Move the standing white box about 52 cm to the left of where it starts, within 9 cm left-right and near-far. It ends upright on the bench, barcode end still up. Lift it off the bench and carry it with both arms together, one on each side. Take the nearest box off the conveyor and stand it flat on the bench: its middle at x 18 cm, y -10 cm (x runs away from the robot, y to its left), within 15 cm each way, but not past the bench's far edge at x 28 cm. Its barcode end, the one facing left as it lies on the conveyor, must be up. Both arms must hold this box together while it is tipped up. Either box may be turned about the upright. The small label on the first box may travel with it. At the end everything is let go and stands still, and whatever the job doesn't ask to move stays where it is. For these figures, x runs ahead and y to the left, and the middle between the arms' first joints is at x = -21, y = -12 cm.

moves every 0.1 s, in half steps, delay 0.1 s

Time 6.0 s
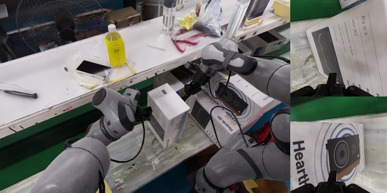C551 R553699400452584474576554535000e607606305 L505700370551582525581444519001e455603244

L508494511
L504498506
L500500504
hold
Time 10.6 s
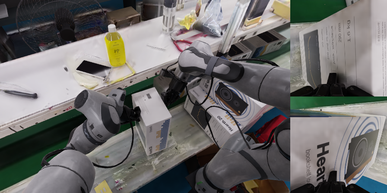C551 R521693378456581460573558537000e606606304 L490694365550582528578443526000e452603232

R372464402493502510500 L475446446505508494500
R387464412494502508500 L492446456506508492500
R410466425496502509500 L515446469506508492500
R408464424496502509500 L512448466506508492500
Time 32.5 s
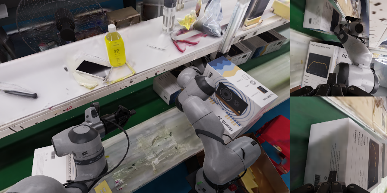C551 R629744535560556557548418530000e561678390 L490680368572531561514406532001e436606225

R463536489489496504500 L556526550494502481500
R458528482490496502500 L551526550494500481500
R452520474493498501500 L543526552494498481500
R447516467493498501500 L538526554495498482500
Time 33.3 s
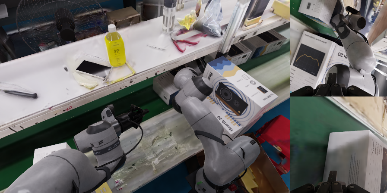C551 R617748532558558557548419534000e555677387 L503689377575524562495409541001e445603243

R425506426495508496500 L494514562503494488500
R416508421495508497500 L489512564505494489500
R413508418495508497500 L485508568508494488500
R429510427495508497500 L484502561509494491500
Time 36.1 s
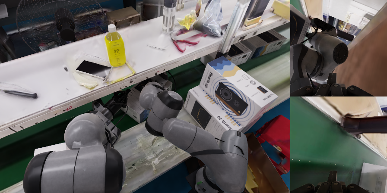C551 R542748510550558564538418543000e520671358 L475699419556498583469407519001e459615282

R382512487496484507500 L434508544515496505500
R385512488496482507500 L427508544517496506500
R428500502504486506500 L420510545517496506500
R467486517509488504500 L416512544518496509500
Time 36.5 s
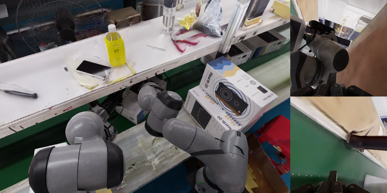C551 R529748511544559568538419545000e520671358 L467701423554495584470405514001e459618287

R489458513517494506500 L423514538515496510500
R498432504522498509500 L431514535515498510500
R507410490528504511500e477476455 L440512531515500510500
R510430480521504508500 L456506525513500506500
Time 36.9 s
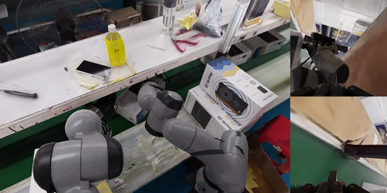C551 R527740515540554574540417539000e519670357 L458704427551494586474404509001e458622292

R502454445515506510500 L457506524512502508500
R497476416510506512500 L456506521511502510500
R492484394506506514500 L452508521511502510500
R496488400505504512500 L455508518511502510500
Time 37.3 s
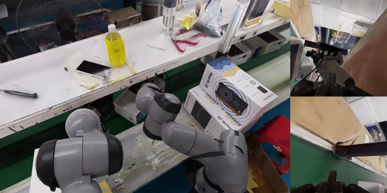C551 R525735509539551577545417532000e516667350 L453705429550494586477403507001e457624294

R498488394505502513500 L456512516511504510500
R499488393506500514500 L457514515510504512500
R502488387507498517500 L455516516510504512500
R504488400506500514500 L460514514508506511500
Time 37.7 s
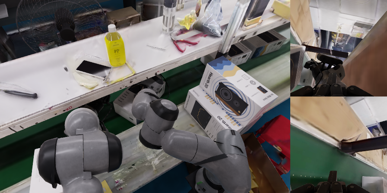C551 R522734497536551578549418531000e512663339 L448707431549494587481402504001e456627297

R504488397506498516500 L463516513507506512500
R503486394506494516500 L463520511506508514500
R499486388506492519500 L463524511506508516500
R505486402506494516500 L467522508506508514500
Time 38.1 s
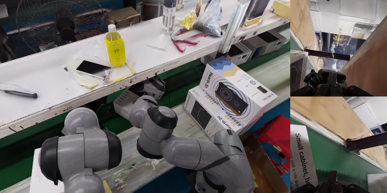C551 R520735486531551580552420531000e510660330 L445709432549496587485401503001e455629299

R503486399503494517500 L467526508506510514500
R501484398500494518500 L470530507506510516500
R497482392498492521500 L468534507505510518500
R502482405497494519500 L472530507503510517500
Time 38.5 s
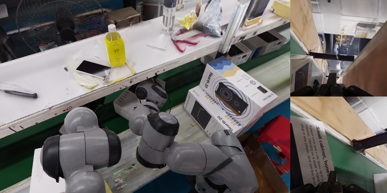C551 R516735472522553582556424533000e511654319 L441714433550498587492400503001e454631301

R502484401493496523500 L475534506502512519500
R502484396488498525500 L477538506501512521500
R498484390484500528500 L474546507500512522500
R503486403486500524500 L477540506500510518500
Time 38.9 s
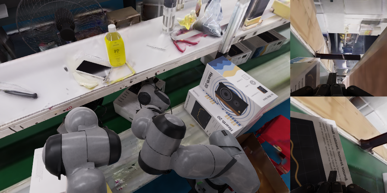C551 R514734460515557580562431537000e515645313 L439718433552503586500400503001e454634304

R501488398483500525500 L478548505498512521500
R503490394483500525500 L480556504497512525500
R501492389480500528500 L480562504495514529500
R505492402482500523500 L481554506497512525500
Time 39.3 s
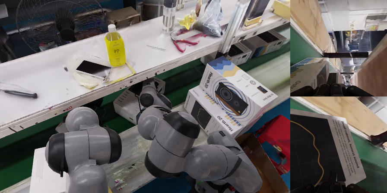C551 R511733448509564576569441542000e522634307 L438725433554509584509401504001e454637306

R504496400481498524500 L482558505496514527500
R504500395481496524500 L484564501495514529500
R501502389481496524500 L484572497492516530500
R505502404483496521500 L484562497494514526500
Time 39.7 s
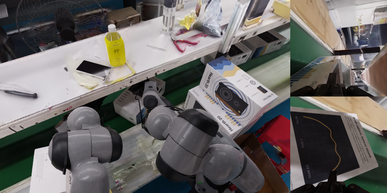C551 R508733435500570571574452547000e531625303 L437732433556517581521402506001e454640308

R504506402484494519500 L485564495491516527500
R502508401487492518500 L487568491490516529500
R501510398487490518500 L490574488490518531500
R504510411489492514500 L492564489492516525500
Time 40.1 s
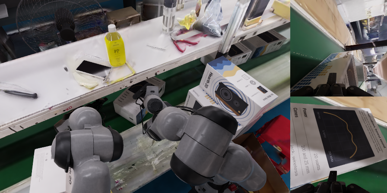C551 R505733422492575566576462553000e540618300 L437741432558527577532406508001e455643310

R506512419490492511500 L493560488491516522500
R507510432492494507500 L493554488492516521500
R508508442495494506500 L491550487493514519500
R510506452496494505500 L490544488494514517500
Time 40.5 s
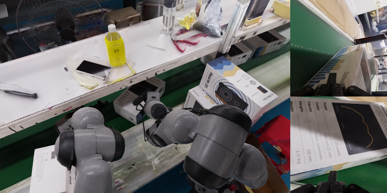C551 R502735412486578562575468557000e547614298 L438747430559534573541409509001e455645311

R513506460498496504500 L491538491493512514500
R516504468498496504500 L491534491494512513500
R516502472 L490530493494510513500
R516500477 L488528492495510511500
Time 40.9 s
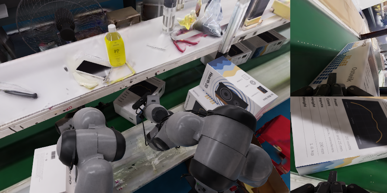C551 R501736407484579560574470560000e549613297 L438751429560538571545411509001e456647312

R516500477499498502500 L488528492495510511500
R515500478 L488528492495510511500
R518500482 L488526492496508509500
R520500487 L487522494496506507500
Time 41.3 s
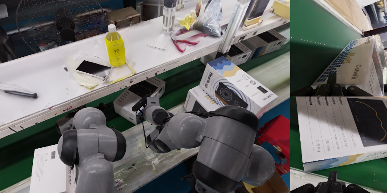C551 R500737404483579559574471561000e550613296 L438753428560540569547412510001e456647312

R521498493 L489518495496506507500
R521498497 L488514497497506505500
R521496497 L488512497497506505500
R521498497 L487512496497506505500
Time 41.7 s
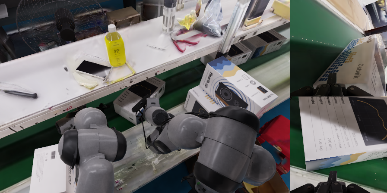C551 R500737403483579559574471561000e551613296 L438754428560540569548413509001e457648312

R521498497 L487512496497506505500
R521498497 L487512496497506505500
R521498497 L487512496497506505500
R521498497 L487512496496506505500
R521498497 L488510497496504503500
R521498497 L494508499
R517498497 L498506499
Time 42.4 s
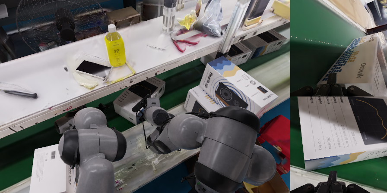C551 R501737403483579559574471560000e551613296 L437755428560542568550414509001e456648312

R510498498 L498504499
R504498500 L498504499
hold
R499496502
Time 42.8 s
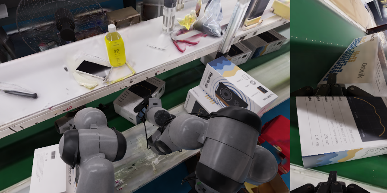C551 R503737403483579559574471560000e552612296 L437755428560543568551414509001e456649313

hold
hold
hold
hold
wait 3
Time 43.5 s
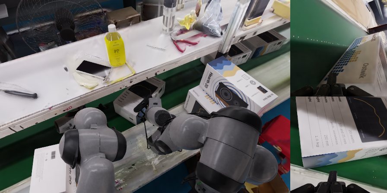C551 R503737403483579559574471560000e552612296 L437756428560543567551414510001e456649313

hold
hold
hold
hold
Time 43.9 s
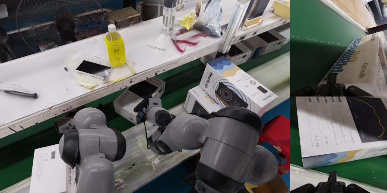C551 R503737403483579559574471560000e551612296 L437755428560543567550414510001e456650313

hold
R497520510497498488500 L512502521515502496500
R492542521495498473500 L523506545530502493500
R491568522490498462500 L535512561542508487500
R491584527488498456500 L541522567547514485500
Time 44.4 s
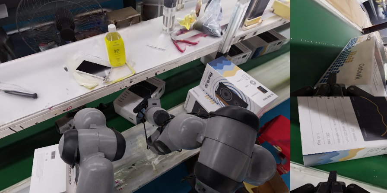C551 R502741403487581556571468563000e548614297 L440755431564535569547412501001e454653314

R493594528488496456500 L544526568542520492500
R498602526486494460500 L545526571537522498500
R495594529484494470500 L549518564524520505500
R490586533482494478500 L551512554516518508500
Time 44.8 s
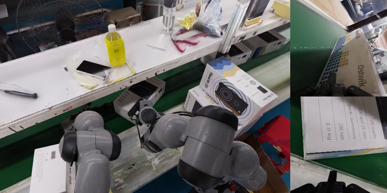C551 R500751404497586551564462567000e540618301 L446758437572522566543411484001e450663318

R477560538478494489500 L555506529505516504500
R466540541479492498500 L555504507497518501500
R451510545480492508500 L562502486490516493500
R441490543483490516500 L574502476488518488500
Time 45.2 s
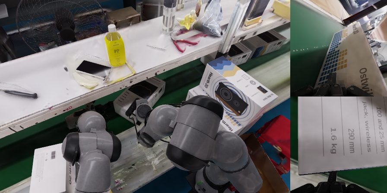C551 R496760410497590544559466573000e537620314 L452760441577523560542412479001e449670319

R446482534488492516500 L577502475489516486500
R435470542490492520500 L585492472490514480500
R427462549494492522500 L592484471491512473500
R427460549497492519500 L592484471493512474500
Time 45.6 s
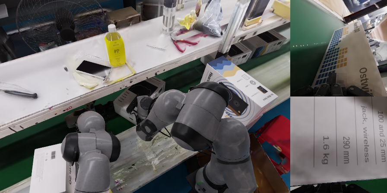C551 R496760410491593535559476577000e543617325 L453760440578522559538409484001e448670319

R430434548498492523500 L591454473498510463500
R432408549495492529500 L591426473502506454500
R432408549498494526500 L590426475505508458500
R432414547502496523500 L591432473507510468500
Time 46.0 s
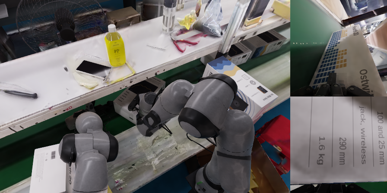C551 R496758411485595528558485580000e549614331 L453758441578514561527404487001e446670319

R431426546506498519500 L590444471506512478500
R430440544510498516500 L589458468503514484500
R431448542509498513500 L588466465503514486500
R431450542510498512500 L588468465503514486500
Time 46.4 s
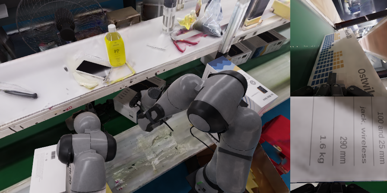C551 R496755411482595527558488581000e554612333 L453755442578510562523404487001e445670319

R431450540510498512500 L588470465504514487500
R431450540510498512500 L588470465504514487500
R446444538504500515500 L596464454496506480500
R461438534497500519500 L606456443488500474500
R487432522487504522500 L625448426476496481500
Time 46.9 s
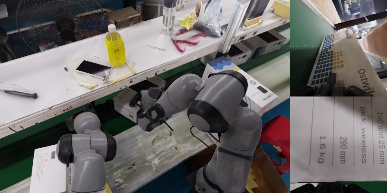C551 R496755411481595526558490581000e557611333 L454754441577508563520403489001e445668319

R483432525490504520500 L624450429479498488500
R473436527497502516500 L618452437486502493500
R484438514492504516500 L626450424479502498500
R471446515493502514500 L617458428482504496500
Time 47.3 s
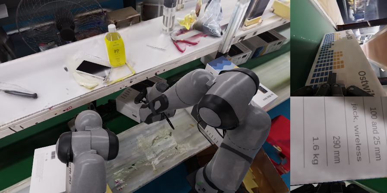C551 R502751411478596519560498580000e563609334 L458751438574512566518402499001e449659317

R467452513493502514500 L614464431484506497500
R480448499488502516500 L627460417480508499500
R472454502490502515500 L622464424485510499500
R489450490485500517500 L637460411479510503500
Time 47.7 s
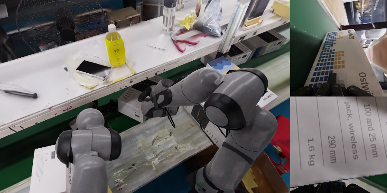C551 R507750409475596513561506579000e568607332 L461749434571519568519402508001e452651314

R477452493490500515500 L628462420484510501500
R466454497493500514500 L620464427487512498500
R474452485488500516500 L629460418485510499500
R466456488489498514500 L621464426487512498500
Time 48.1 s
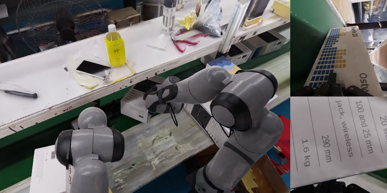C551 R512748408471595509561511578000e572606331 L465748430569525568521403515001e456644310

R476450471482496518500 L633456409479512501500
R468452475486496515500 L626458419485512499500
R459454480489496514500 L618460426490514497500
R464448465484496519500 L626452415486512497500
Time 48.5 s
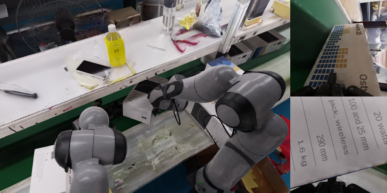C551 R516747405468595502560519578000e576605328 L467745427567531568523405521001e458638306

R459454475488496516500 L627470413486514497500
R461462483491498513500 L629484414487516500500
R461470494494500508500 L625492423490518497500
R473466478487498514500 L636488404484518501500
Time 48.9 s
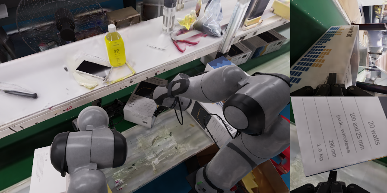C551 R517744402464593499558524578000e579604326 L468741425565534568523406525001e459633302

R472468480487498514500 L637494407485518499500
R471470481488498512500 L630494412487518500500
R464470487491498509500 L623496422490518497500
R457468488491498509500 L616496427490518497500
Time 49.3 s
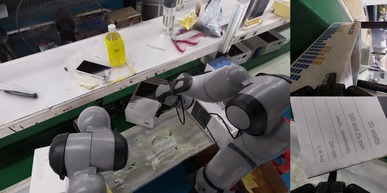C551 R519744400462592496558527577000e581604325 L471740421564537567524407529001e460630300

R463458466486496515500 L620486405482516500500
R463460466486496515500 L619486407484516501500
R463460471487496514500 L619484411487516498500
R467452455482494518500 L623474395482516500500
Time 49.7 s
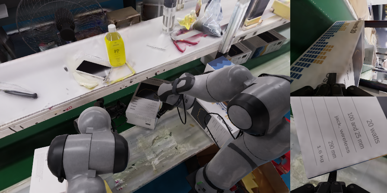C551 R521743398460591493556531577000e582604324 L472740418563542565526409533001e461627297

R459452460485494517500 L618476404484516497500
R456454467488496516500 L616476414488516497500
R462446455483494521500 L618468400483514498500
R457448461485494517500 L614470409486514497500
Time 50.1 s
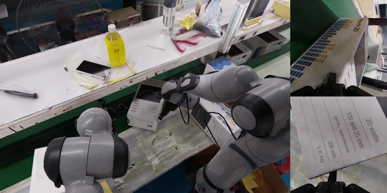C551 R523742395457589488554536576000e585603323 L474739413562547563527412539001e461624293

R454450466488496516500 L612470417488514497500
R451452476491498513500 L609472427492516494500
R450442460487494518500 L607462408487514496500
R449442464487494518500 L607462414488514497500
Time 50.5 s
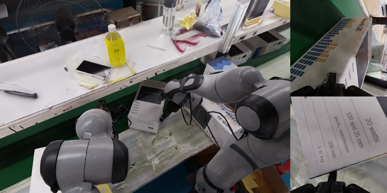C551 R524741391455588485551540576000e587603321 L475739409560552561529415544001e462620289

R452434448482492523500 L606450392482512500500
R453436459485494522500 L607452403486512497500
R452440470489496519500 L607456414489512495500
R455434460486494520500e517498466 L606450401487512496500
